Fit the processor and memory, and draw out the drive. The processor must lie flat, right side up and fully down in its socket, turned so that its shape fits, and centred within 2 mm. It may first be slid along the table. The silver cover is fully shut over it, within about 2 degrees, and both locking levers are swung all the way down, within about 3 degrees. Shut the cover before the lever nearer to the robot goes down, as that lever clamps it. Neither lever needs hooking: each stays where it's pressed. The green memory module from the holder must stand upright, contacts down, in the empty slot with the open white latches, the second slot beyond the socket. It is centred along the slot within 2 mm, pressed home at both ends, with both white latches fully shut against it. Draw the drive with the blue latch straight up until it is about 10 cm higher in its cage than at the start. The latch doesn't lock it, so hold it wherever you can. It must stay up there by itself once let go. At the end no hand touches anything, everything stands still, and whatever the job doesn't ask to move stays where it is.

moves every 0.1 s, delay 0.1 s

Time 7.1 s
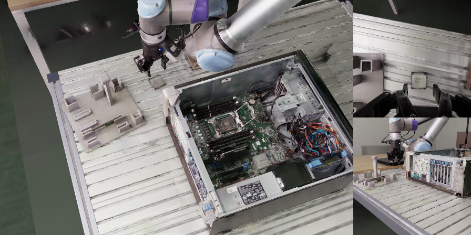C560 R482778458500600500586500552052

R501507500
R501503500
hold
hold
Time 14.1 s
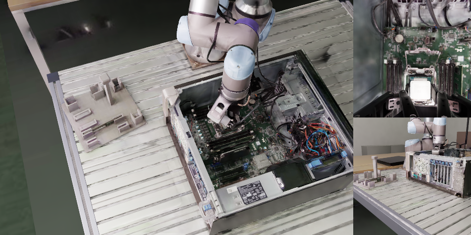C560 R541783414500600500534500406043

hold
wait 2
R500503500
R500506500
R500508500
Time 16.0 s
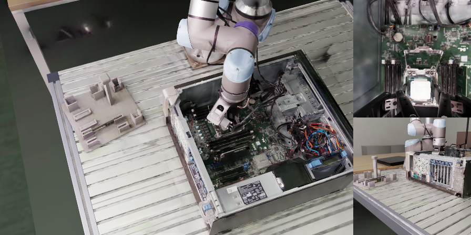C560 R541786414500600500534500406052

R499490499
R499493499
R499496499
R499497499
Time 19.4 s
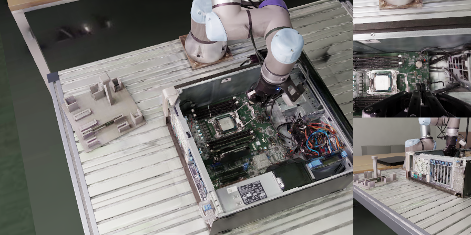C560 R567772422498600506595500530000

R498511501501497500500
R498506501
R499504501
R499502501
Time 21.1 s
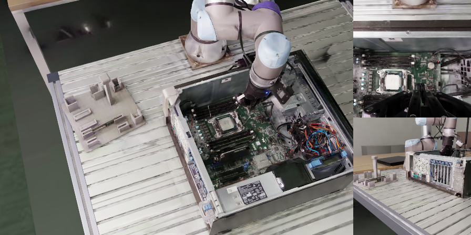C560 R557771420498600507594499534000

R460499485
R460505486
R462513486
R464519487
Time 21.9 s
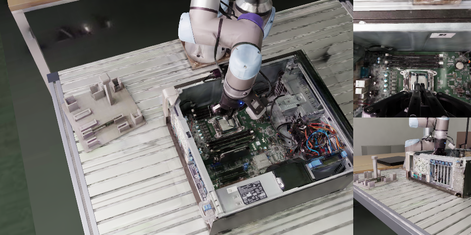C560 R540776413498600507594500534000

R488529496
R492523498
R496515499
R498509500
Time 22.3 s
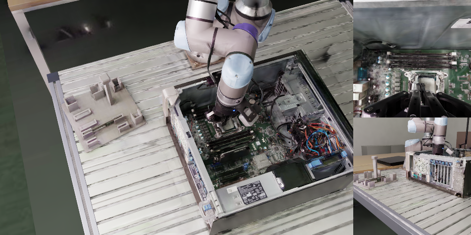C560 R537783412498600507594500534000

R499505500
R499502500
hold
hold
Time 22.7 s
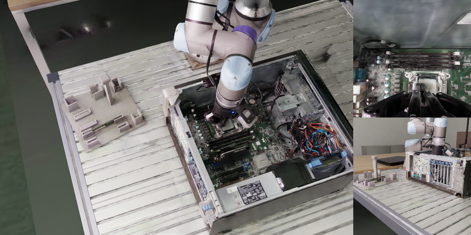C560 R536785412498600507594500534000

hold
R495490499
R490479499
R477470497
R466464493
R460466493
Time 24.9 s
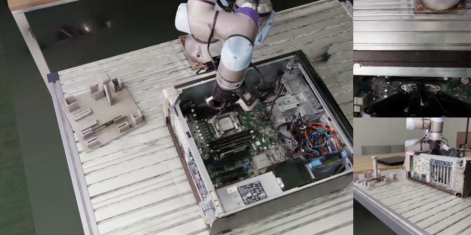C560 R537778422498600507594500534000

R509523503
R506515502
R503509501
R502505500
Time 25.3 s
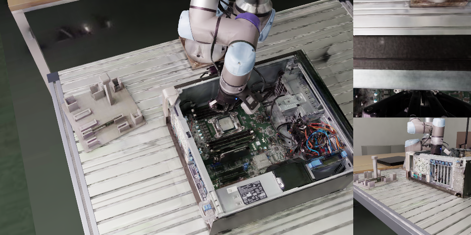C560 R539784423498600507594500534000

R501502500
hold
hold
hold
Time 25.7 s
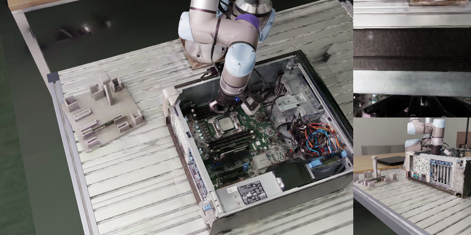C560 R539785423498600507594500534000

R501487499
R502474498499499500500
R503450495499497500500
R503429492499496500500
R503415490499495500500
R503406490500495500500
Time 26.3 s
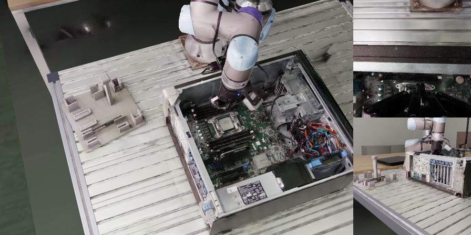C560 R540776422498600507594500535000

R498407491500494500500
R492411492500494500500
R476423492499486500514
R461433493499478500513
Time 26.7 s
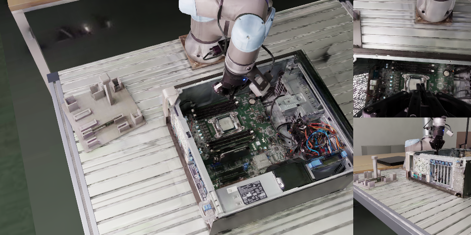C560 R540754420498600507592499540000

R444451493499471499527
R432466494499466499526
R417480495498461499531
R406488496498457499530
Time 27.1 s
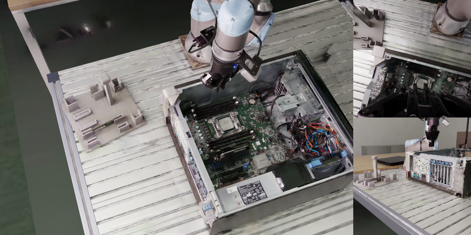C560 R528741418497600505581499559020

R397493496498454499535
R392496496498452499534
R388497496499451499520
R387498496499450498518
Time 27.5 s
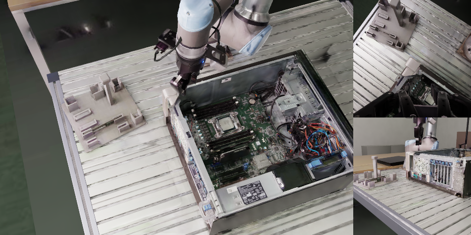C560 R505740416497600503554499584051

R386498496499450498500
R386499496499450498500
R391500497499453498500
R397501497499455498500
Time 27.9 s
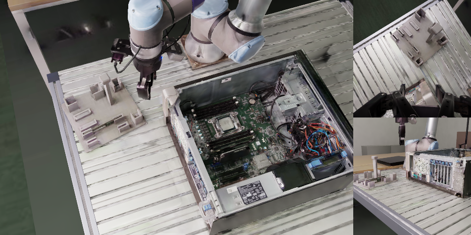C560 R478739414498600501515499599062

R407511497500456498500
R415520498500456499500
R432538498500463499500
R446552498500469500500
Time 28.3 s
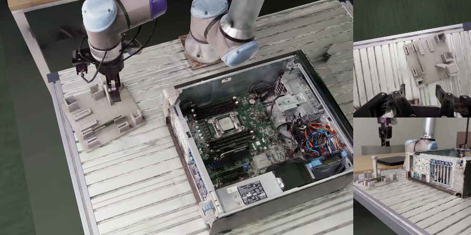C560 R456742413500600501478499598062

R464565499500476500500
R478574500500480500500
R488570500500485500500
R494562500500488500500
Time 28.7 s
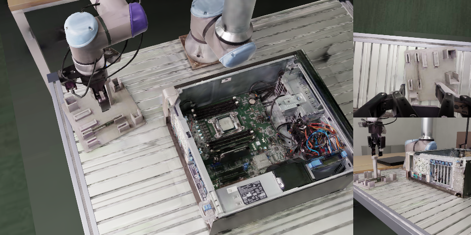C560 R445756413499600500457499590062

R498544500500492500500
R499528500500495500500
R500515500
R500507500
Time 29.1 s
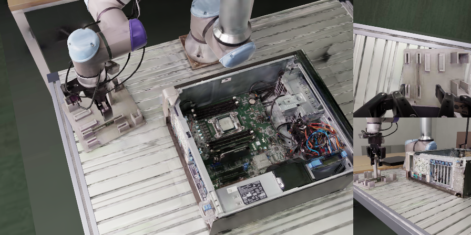C560 R444768413499600500450499586062

R500503500
hold
hold
hold
R497510499500500500487
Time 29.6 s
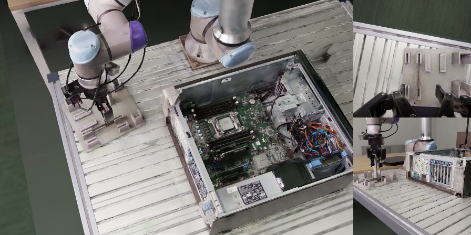C560 R444769413499600500449499586062

R495520498500500500487
R492532496500500500470
R490540495500500500470
R491542495500500500481
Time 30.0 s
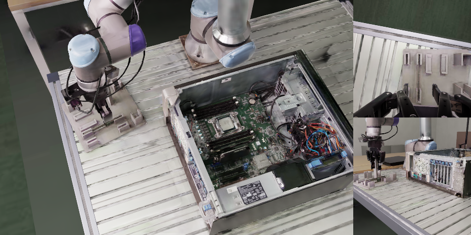C560 R443773412499600500449499586049

R494541496500500500482
R496534498
R498528499
R499519499
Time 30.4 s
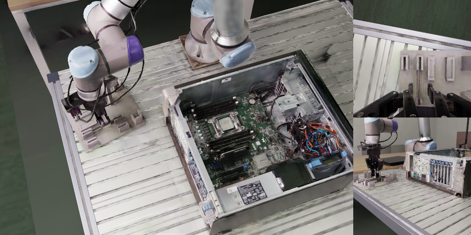C560 R441783411499600500449499586031

R500512499
R500506500
R500503500
hold
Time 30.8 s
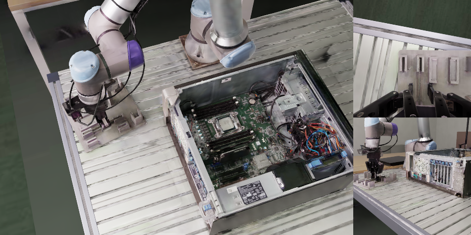C560 R441786411499600500449499586031

hold
hold
hold
R500499500500500500469
R500499500500500500469
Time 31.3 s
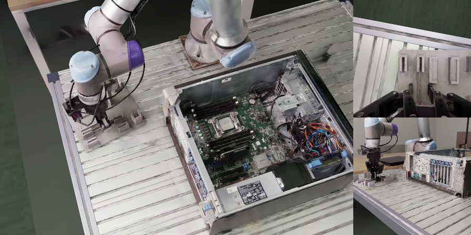C560 R441786411499600500449499586031

R500499500500500500469
hold
R500499500500500500485
hold
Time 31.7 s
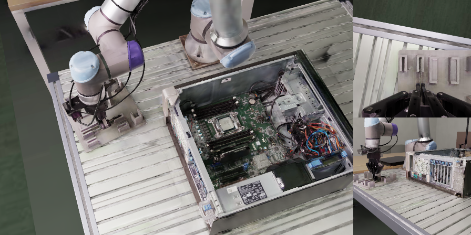C560 R441786411500600500449499586002

hold
R500486500
R500474500
R499456499
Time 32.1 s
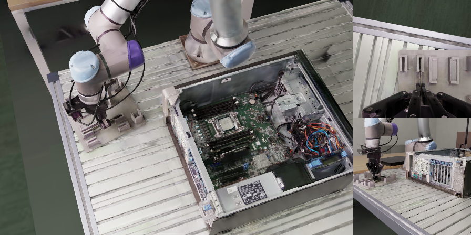C560 R442786411500600500449499586002

R499442499
R499423499
R500409500
R502404500
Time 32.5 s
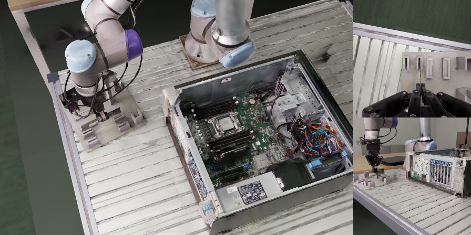C560 R441773411500600500449499586002

R503404500
R514411499
R525418497
R543435494500502500499
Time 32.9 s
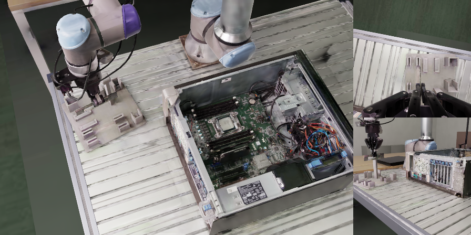C560 R442750411500600500449500586002

R557450492500503500499
R573468490500504500499
R584481488500505500499
R596491487500505500499
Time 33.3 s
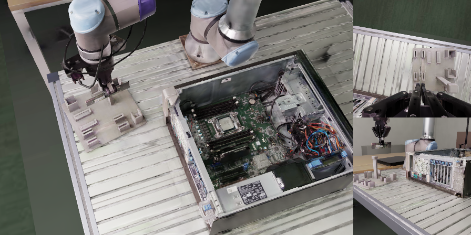C560 R455737409500600500451500587002

R604496487500506500499
R609499486500506500499
R612500486500506500499
R613501486500506500499
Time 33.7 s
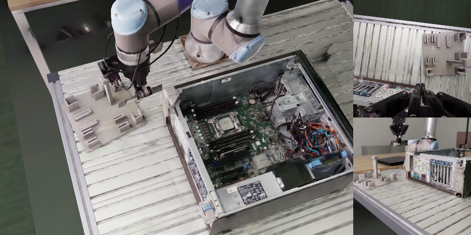C560 R479735406500600500455500589002

R614501486500505500499
R613501486500505500499
R612501486500505500499
R604504488500505500499
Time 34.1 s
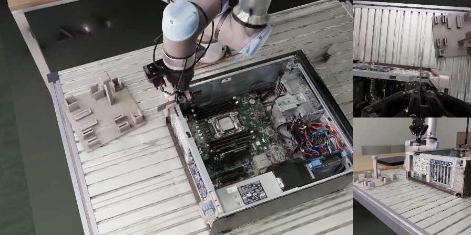C560 R506735402500600500459500591002

R597506489500505500499
R584518490500505500499
R574530491500505500499
R555547493500503500499
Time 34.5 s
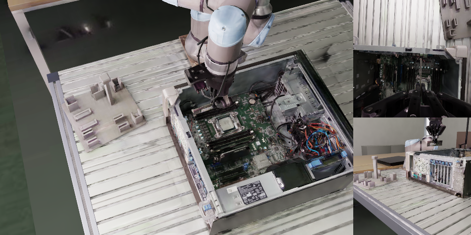C560 R530736400500600500463500593002

R540560495
R525574497
R514584498500501500499
R507583499
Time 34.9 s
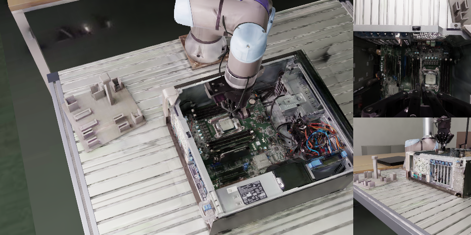C560 R541749398500600500465500594002

R504579500
R502568501
R501559501
R501541501
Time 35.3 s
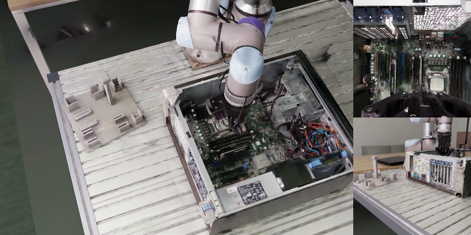C560 R542768398500600500465500594002

R501527501
R501515501
R500508501
R500505501
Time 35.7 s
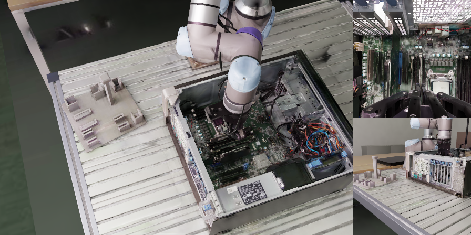C560 R542776398500600500465500594002

R500503500
R500502500
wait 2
R500505500
R500508500
R500510501
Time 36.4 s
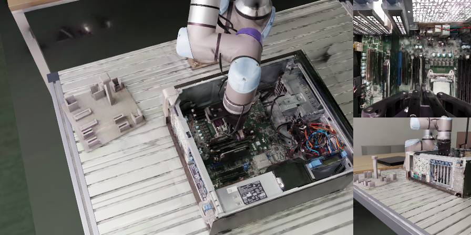C560 R542777398500600500465500594002

R500510501
R500508501
R500505500
R500503500
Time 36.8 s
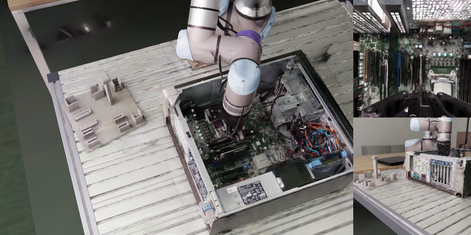C560 R542779398500600500465500594002

hold
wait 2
R500503500
R500506501
R500508500
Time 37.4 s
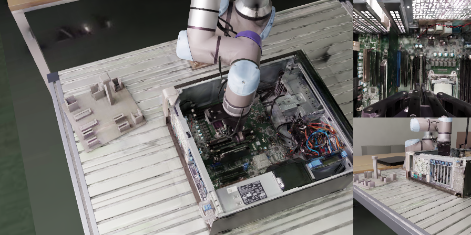C560 R542779398500600500465500594002

R500509500
R500509500
R500508500
R500505500
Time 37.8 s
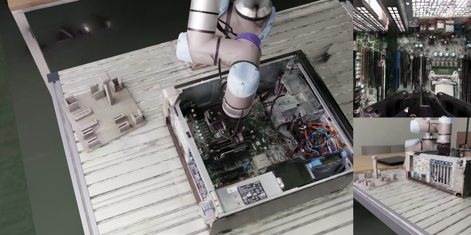C560 R542781398500600500465500594001

R500503500
hold
hold
hold
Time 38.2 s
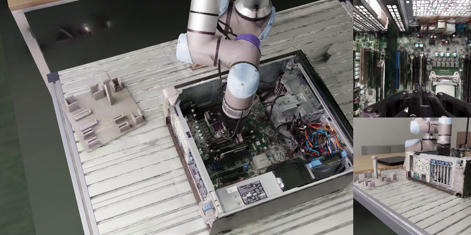C560 R542782398500600500465500594001

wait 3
R500501501501501500514
R500500501501501500509
R500500501501501500509
R500499501501500500509
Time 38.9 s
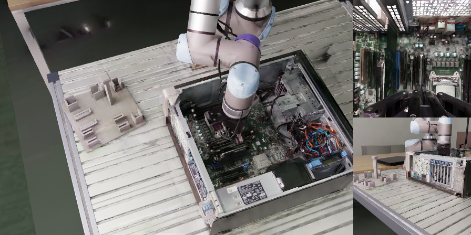C560 R542782398500600500466500594008

R500487500
R500476499
R495471498
R491469496499500501500
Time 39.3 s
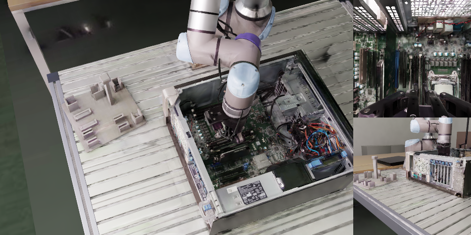C560 R542781399500600501466499594010

R477476492498500503500
R466483488498501504500
R451490483497501506492
R439494479497501508492
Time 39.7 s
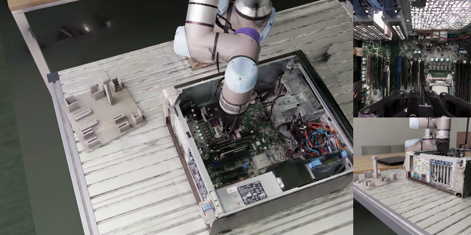C560 R538775397498600500466499594010

R440499479497501508489
R445504481497500507490
R459515486498500505500
R472525490499500503500
